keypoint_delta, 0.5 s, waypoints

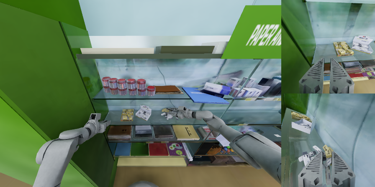R 306 599 654, -60 44 67, 50 -45 75, 38. L -280 540 462, 8 59 81, 100 0 -10, 25. Base. Camera 638, 0 50 87, 100 0 0

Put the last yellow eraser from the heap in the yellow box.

R489500509512490518489511482 L501500500503500500494500500
